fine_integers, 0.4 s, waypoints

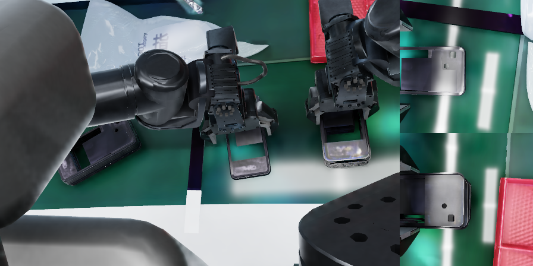R 366 -230 52, 0 0 -100, 11 -99 0, 73. L 342 -57 21, -1 -1 -100, 16 -99 0, 94. Camera 4 -192 879, 36 23 -91, 8 -97 -21
36599,-22990,5245,31350,1659,-11,7255,34174,-5717,2145,31264,2576,-158,9371

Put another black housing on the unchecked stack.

36632,-23389,4845,31356,1743,40,6014,34406,-6099,945,31272,2548,-80,9444
